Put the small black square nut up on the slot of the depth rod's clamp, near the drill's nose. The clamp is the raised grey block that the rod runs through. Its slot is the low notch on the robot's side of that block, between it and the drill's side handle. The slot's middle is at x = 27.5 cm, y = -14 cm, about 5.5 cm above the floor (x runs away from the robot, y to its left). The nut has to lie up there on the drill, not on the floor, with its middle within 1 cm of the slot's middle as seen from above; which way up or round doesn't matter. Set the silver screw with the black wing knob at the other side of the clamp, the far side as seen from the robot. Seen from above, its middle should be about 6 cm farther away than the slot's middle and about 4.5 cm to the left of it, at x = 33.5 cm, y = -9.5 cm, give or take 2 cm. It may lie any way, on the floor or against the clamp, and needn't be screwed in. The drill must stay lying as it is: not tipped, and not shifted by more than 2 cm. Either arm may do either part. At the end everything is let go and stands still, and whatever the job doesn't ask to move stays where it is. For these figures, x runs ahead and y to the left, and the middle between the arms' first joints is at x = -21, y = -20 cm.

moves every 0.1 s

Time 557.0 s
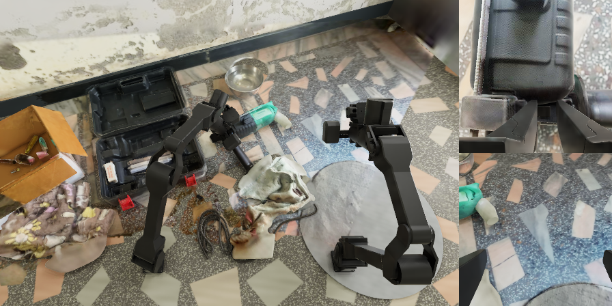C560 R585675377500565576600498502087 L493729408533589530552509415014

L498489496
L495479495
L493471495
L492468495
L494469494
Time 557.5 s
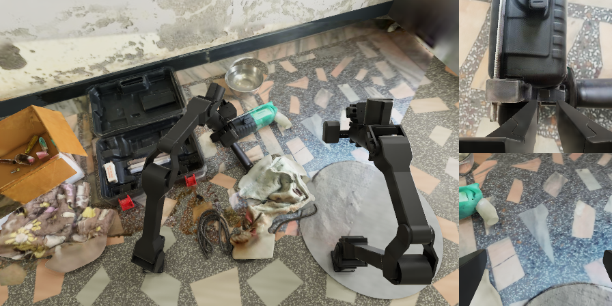C560 R585675377500565576600498502087 L490718406532590530553509416014

L495474494500500500525
L496478495501500500525
L497487497501500500512
L499494500
L500498501
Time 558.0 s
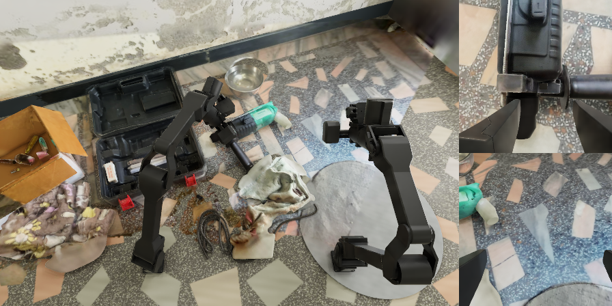C560 R585675377500565576600498502087 L489711404532590531553509416038

hold
L500498500
hold
L499500497499500500500
L497502491497497500500
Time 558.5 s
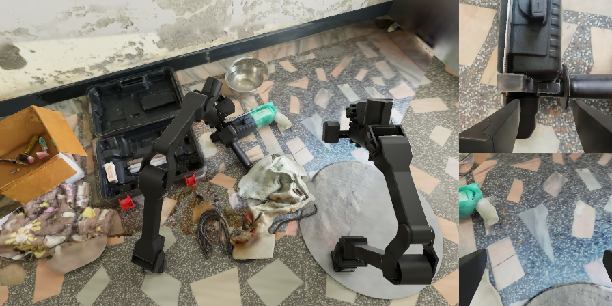C560 R585675377500565576600498502087 L488711403532590530553509416038

L495506480494494501500
L492511468491491502500
L489514459489490503500
L486516452488488504500
L482518446487486506500
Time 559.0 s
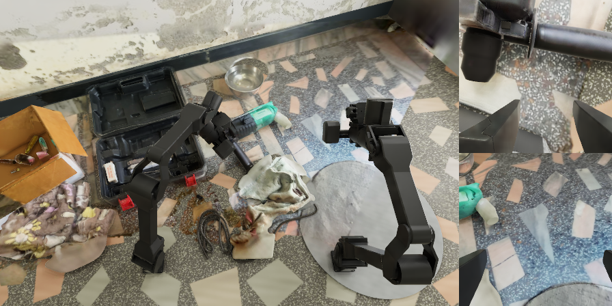C560 R585675377500565576600498502087 L483717385523596519567499425038

L479519443487485507500
L477520441488486507500
L476520441488486507500
L475519445490487508500
L476517451492488508500
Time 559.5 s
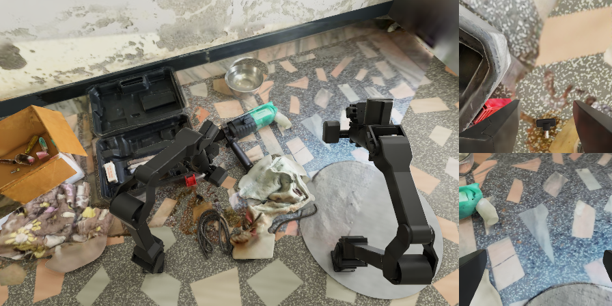C560 R585675377500565576600498502087 L470726356506600503583497444038

L479515459493490507500
L484511468495492505500
L490506481497496503500
L496502492
hold
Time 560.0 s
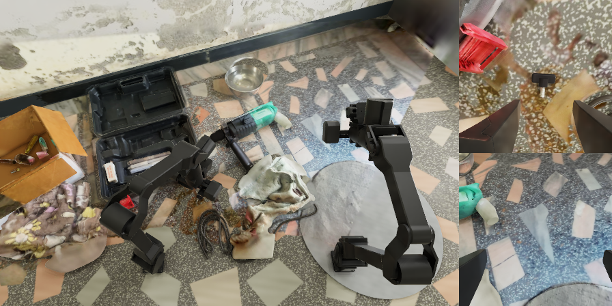C560 R585675377500565576600498502087 L464730345500600498588499452038

hold
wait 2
L500509501
L500530501
L499546499
L498540498
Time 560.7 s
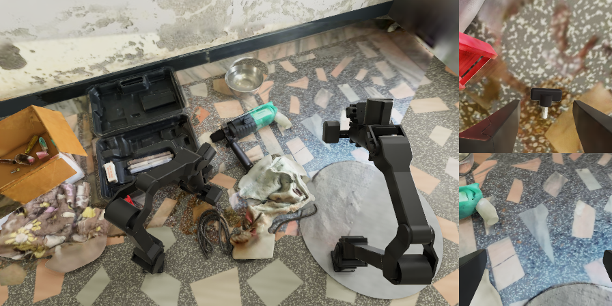C560 R585675377500565576600498502087 L464742345500600498588499452038

L499518498
L500504500
hold
hold
hold
hold
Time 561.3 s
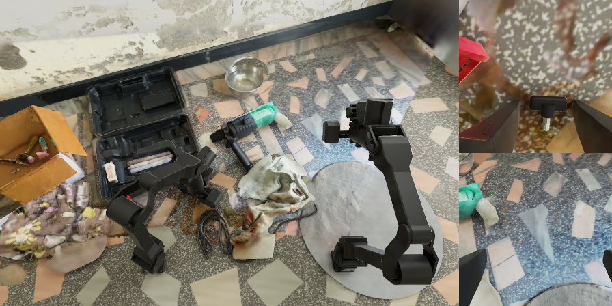C560 R585675377500565576600498502087 L464744344500600498588499452038

L500500500500500500476
L500500500500500500476
L500500500500500500489
L500500500500500500494
L500500500500500500494
L500500500500500500494
L501494500500500500504
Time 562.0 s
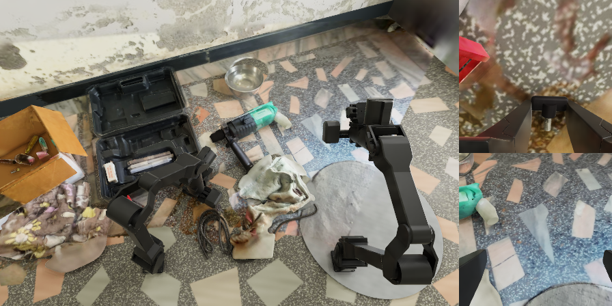C560 R585675377500565576600498502087 L464744344500600498588499452021

L501489500
L500475500
L500465500
L500460500
L500460500
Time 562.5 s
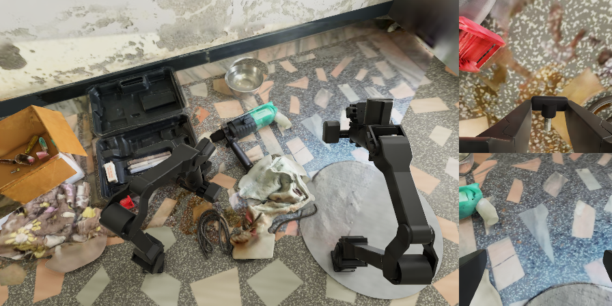C560 R585675377500565576600498502087 L464730344499600498588499452021

L500476501
L500492500
hold
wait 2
L502499504501500499500
L507498515502503496500
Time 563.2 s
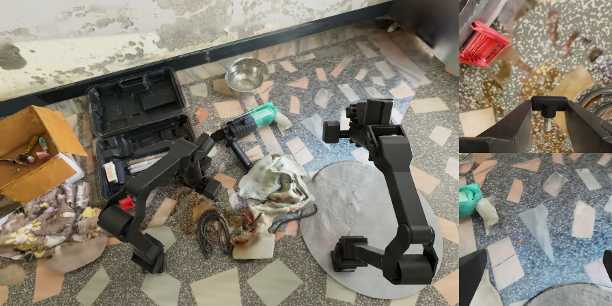C560 R585675377500565576600498502087 L464726346500600499587499452021

L513495530503506493500
L518493545505509491500
L520492557507511489500
L519492568509513488500
L516492575512515488500
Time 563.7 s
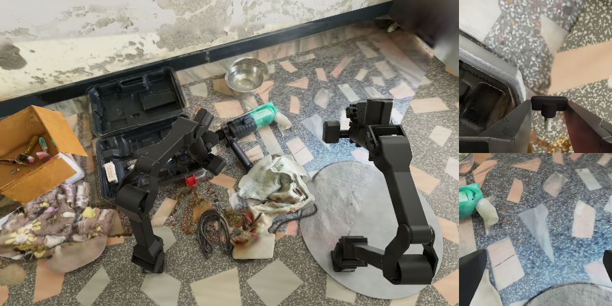C560 R585675377500565576600498502087 L473723373519598508577491436021

L512494578514516488500
L506496578516516489500
L501497575517516491500
L496498569517515493500
L492499560516513495500
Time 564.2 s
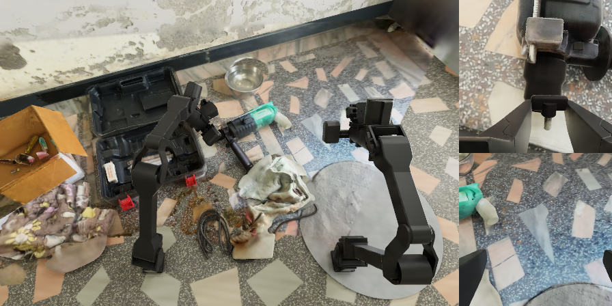C560 R585675377500565576600498502087 L475723410539588525556499417021

L490500548514511496500
L491501535511508497500
L495500521507505499500
L499500508502502499500
L500500502
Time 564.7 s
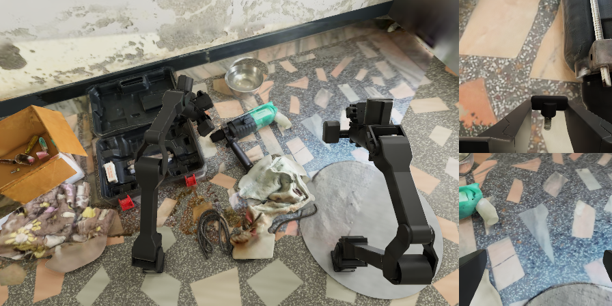C560 R585675377500565576600498502087 L472723422545583532547508412021

hold
hold
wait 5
L505511503
L514537509
L521558513
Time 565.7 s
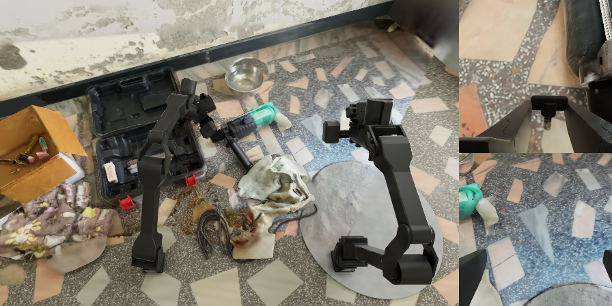C560 R585675377500565576600498502087 L476732424546583532547508412021

L519554509
L508526503
L502504501
hold
hold
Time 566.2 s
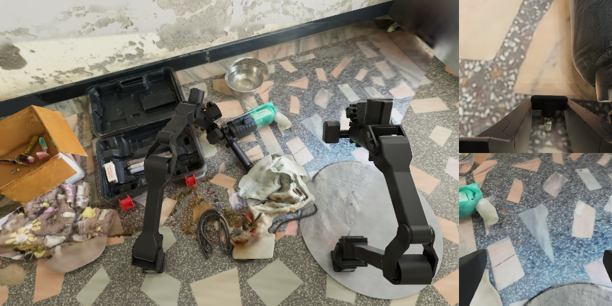C560 R585675377500565576600498502087 L479742426546583532547508412021

hold
hold
L499500500500500501514
L500500500500500500511
L500499500501500500506
L500500499500500500495
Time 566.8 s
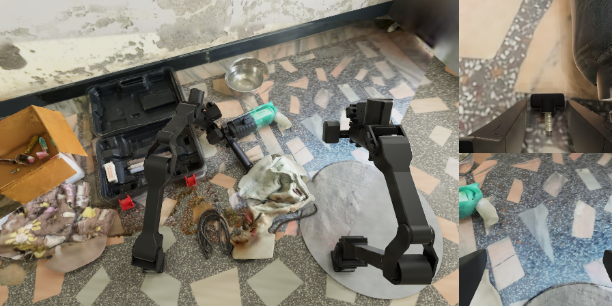C560 R585675377500565576600498502087 L479742426546583532547508412030

L500500499
L500500501
hold
hold
L498494499
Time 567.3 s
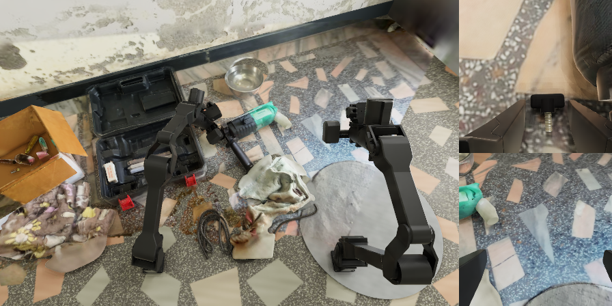C560 R585675377500565576600498502087 L479742426546583532547508412031

L496490498
L492478495
L489468494
L487462492
L487460492
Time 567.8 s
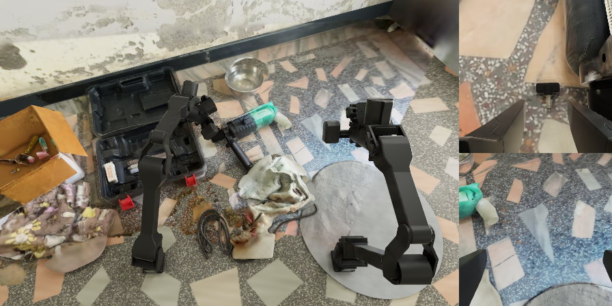C560 R585675377500565576600498502087 L474729423545583532548508412031

L491457487
L497453483
L499454481501500500529
L499459480500500500529
L499477488500500500516
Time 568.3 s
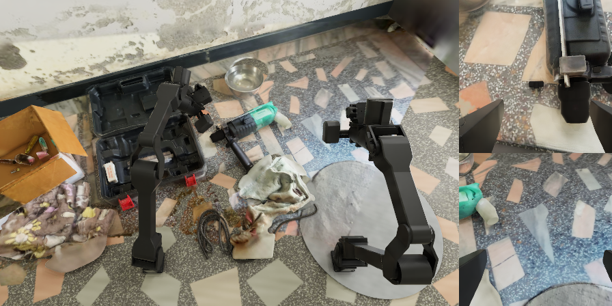C560 R585675377500565576600498502087 L472707415546583532547508412062

L500493496
hold
hold
hold
hold
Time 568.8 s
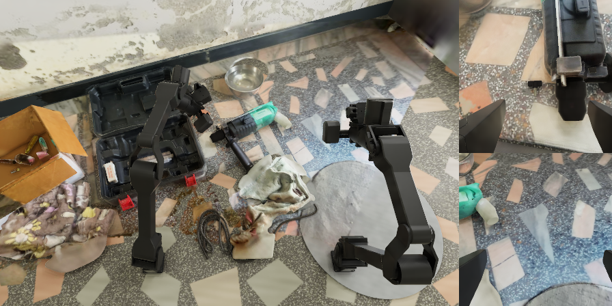C560 R585675377500565576600498502087 L472706415546583533547509412060

hold
hold
hold
hold
hold
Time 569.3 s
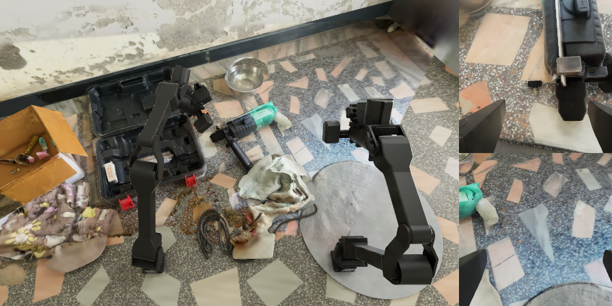C560 R585675377500565576600498502087 L472706415546583533547509412060

hold
hold
hold
hold
hold
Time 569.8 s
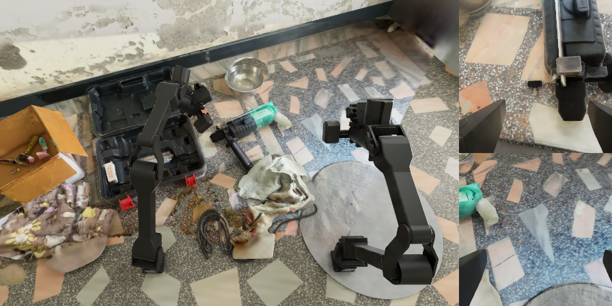C560 R585675377500565576600498502087 L472706415546583533547509412060

done
